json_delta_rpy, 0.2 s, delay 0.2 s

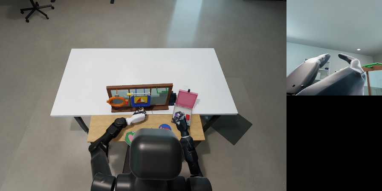R 409 -154 269, 15 66 73, 96 -28 6, 17, tips 1 93 167, 1 133 180, -12 97 120, -32 101 120, -51 103 118. L 555 51 57, 97 -18 -13, -19 -98 0, 16, tips -13 112 155, -13 155 160, 5 116 106, 20 117 104, 41 119 104. Camera -81 41 1200, 56 1 -83, 3 -100 1

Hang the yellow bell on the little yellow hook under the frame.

{"right": {"grip": 0.23}, "left": {"position": {"x": -0.3, "y": 2.3, "z": 1.1}, "grip": 0.00}}
